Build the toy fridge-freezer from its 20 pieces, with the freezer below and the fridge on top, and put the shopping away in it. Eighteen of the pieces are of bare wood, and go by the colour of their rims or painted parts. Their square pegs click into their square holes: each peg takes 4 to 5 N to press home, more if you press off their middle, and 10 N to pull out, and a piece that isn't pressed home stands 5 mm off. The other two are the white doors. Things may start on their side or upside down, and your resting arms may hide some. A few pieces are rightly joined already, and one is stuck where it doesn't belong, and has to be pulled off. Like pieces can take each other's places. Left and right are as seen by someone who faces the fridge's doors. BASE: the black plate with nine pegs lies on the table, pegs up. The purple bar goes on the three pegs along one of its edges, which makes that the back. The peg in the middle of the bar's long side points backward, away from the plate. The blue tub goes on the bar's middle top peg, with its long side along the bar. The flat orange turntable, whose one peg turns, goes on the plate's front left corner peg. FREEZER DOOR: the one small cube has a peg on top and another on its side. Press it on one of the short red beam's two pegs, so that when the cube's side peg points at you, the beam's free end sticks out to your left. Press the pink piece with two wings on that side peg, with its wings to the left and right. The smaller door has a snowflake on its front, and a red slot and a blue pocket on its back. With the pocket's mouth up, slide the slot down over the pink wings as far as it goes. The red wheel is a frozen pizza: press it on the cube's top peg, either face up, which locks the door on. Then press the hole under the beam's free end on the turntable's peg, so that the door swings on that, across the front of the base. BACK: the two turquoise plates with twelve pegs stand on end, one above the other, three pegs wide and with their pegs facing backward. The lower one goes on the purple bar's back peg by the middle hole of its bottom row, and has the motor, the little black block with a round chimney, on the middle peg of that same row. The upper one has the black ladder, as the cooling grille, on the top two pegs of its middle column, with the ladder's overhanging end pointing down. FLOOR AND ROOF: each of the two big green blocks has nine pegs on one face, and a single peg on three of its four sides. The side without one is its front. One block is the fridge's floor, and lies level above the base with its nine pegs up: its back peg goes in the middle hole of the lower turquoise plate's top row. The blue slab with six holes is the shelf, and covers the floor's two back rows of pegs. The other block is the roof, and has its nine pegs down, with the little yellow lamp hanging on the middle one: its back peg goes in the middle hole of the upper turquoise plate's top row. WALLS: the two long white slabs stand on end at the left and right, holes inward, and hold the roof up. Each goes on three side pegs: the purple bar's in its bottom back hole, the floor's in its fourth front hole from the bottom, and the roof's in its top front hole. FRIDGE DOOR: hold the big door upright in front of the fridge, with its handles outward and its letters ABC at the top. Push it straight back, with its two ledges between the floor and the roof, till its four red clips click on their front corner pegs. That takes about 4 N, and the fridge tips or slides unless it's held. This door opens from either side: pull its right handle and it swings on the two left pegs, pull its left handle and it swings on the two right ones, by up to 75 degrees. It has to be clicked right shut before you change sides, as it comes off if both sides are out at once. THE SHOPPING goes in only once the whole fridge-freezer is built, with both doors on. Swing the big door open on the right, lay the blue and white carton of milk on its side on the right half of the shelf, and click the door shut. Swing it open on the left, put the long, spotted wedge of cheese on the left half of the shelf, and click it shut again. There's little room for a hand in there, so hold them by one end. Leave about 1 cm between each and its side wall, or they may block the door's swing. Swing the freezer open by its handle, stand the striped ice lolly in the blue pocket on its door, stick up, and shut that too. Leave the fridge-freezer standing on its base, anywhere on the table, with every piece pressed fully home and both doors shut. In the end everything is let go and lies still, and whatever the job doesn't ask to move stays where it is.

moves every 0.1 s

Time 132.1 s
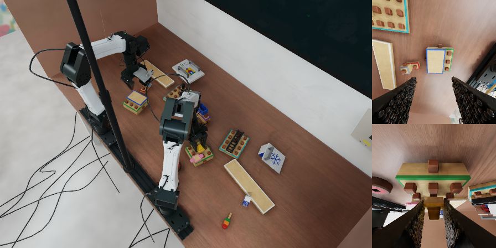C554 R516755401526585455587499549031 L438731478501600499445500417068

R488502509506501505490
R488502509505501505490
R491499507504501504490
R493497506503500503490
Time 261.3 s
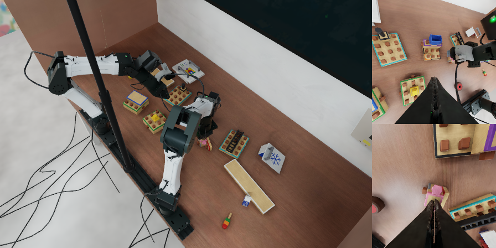C554 R520755416500600505585497552000 L480720447562578498543464417000

R487540474486500505500
R486540474486500505500
R486540474486500505500
R490532480489500504500
R493524486492500502500
R494519490494500501500
R496513494496500500500
R499505495496500500500
R502497497496500500500
R502497499497500500500
R503499502
R501503501
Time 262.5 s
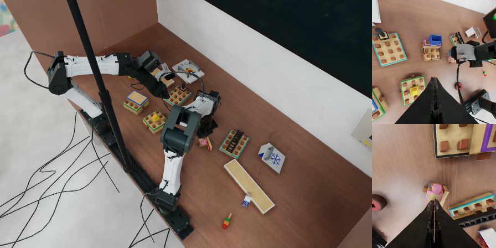C554 R520754416500600504585498552000 L480720447562578498543464417000

R501504500
R501504500
R501504500
R501504500
R501504500
R500504500
R500504499
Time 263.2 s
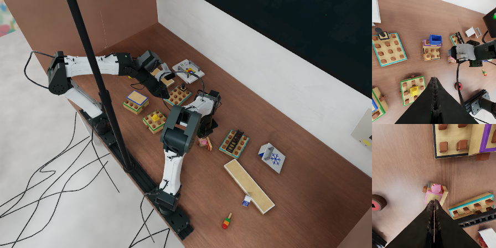C554 R520753416500600504585498552000 L480720447562578498543464417000

R500504499
R501503499
R500503499
R500503499
R500503499
R500503499
R500503499
R500503499
hold
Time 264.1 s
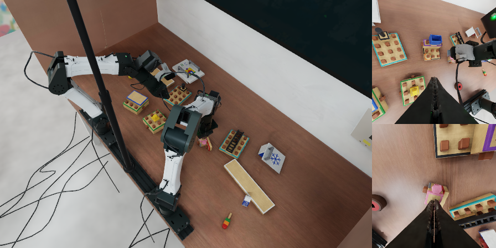C554 R520754416499600503585499552000 L480720447562578498543464417000

hold
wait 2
R501487503501500499500 L500500499
R500473507503500499500 L500500497500501500500
R504466505506504498500 L500500497
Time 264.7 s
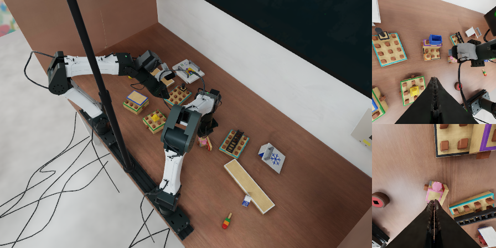C554 R520751416499600502586500552000 L480720447562578498543464417000

R506463500508509498500
R504468494509512498500 L504510492502501500514
R505472494510513498500 L509519485504502501513
R505479490509514499500 L510528479506502502509
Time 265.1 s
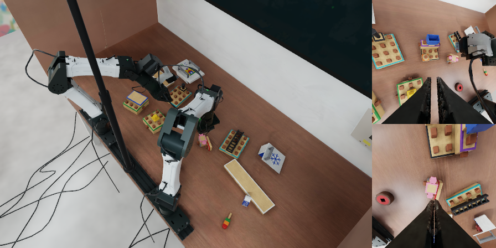C554 R521744416502600507589495546000 L482721445563577498540465415013

R502487486506514501500 L510532480507501504500
R501489485507515501500 L512532480508500503513
R501487486508516501500 L515531480510500502513
R501484486509517501500 L516530479511500501506
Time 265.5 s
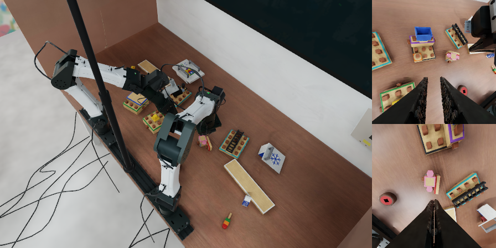C554 R523739411505599512594491532000 L488732434563577501535472411025

R501484487510517501500 L516531479511500501513
R500485487510518502500 L515531479512499501513
R500486487510517502500 L515530480512499501507
R500486487510517502500 L517527480512499499514
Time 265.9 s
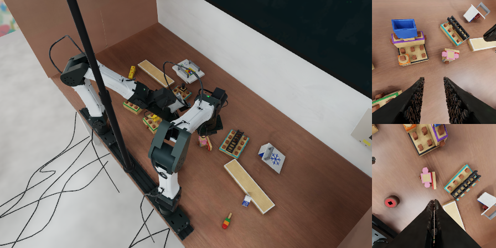C554 R525734408509598520598488516000 L495741425564576506531481407042

R500486486510517502500 L520525481512500498513
R500487486510517502500 L520524480512500498506
R501487487510517502500 L521524480512500499500
R500488487510517502500 L524521479512500497500
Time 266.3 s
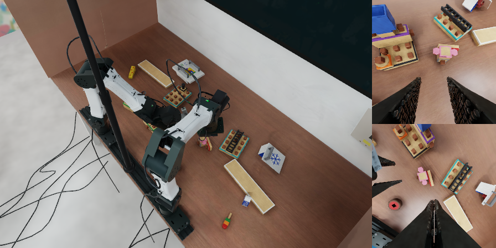C554 R527729404513596526599486500000 L501752417565575513528492404051

R500488487510517502500 L528517478511500496500
R501486484512520502500 L528516488509499496500
R503484483513522501500 L528516498507498497500
R503482481513524501500 L520508503505498497500
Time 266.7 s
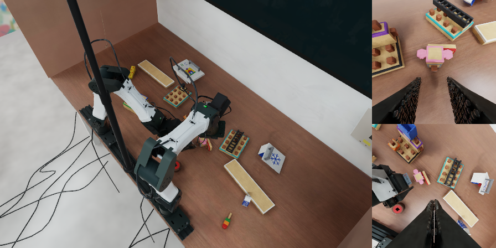C554 R529724400519593532597486483000 L508759412566573517528498404051

R504482481513524501500 L513500502504499498500
R505483480513525501500 L509494501503500497500
R505485480513524501500 L509493501502501497500
R503491486509518501500 L508494501502501498500
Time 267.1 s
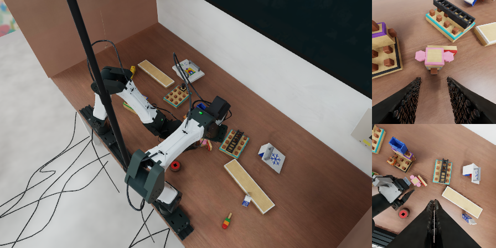C554 R531716394529587539590490458000 L509761413567572519528498404051

R503493487508516501500 L507496500
R503495487508516501500 L506496500
R504493485508516501500 L506496500
R503494488506513500500 L506496500
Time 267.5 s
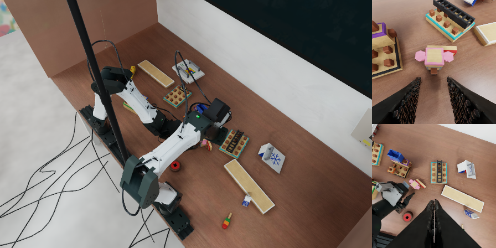C554 R532713392533585541584494446000 L509761413567572519528499404051

R503497489505512501500 L507495500
R503498489505511501500 L507493500
R503497488505512500500 L507493500502500498500
R503497488505512500500 L506493500
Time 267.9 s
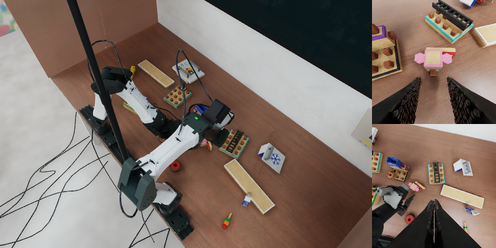C554 R533711390537583542578496438000 L510760412567572518528499404051

R503498488505512500500 L505493501
R502501490503510501500 L505493500
R501503493502507501500 L504494500
R501504494501505501500 L504494500
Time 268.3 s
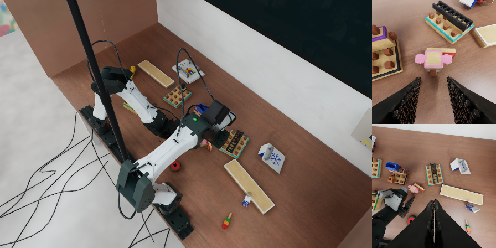C554 R534710388539582541574498433000 L510760413567572519528499404051

R500504494501504500500 L504494500
R500504495501503500500 L505494500
R500504495 L505494500
R500504495 L504495500
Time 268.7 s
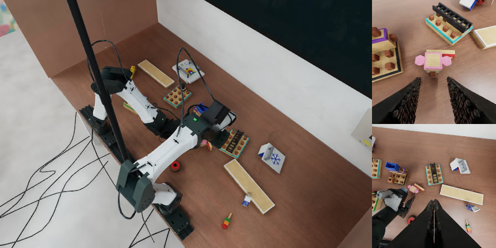C554 R534710388540582541574498432000 L511759413568571519528499404051

R500504495 L502496501
R500504495 L502496501
R499503496 L502496500
R500502498 L502496499
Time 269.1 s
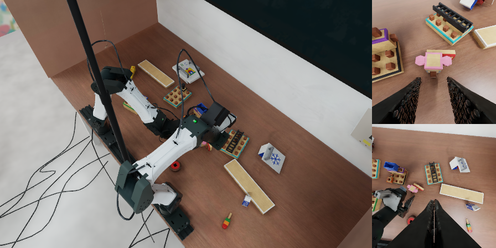C554 R534711387540582541573499431000 L511759413567571520528500404051

L502496500
L503496500
L502496500
L502496499
L502497500
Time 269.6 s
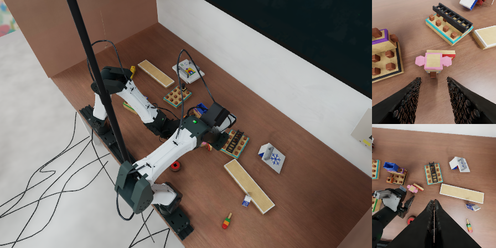C554 R534711387540582541572499431000 L511759413568571520528500404051

L502497500
L502497500
L502497500
L502497500
L502497500
L501497499
hold
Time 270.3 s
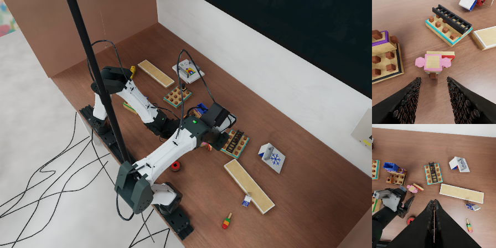C554 R534711387540582541572499431000 L511758413568571520528500404051

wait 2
L504503502499501499500
L508508504499502500500
L510512504
L509517504
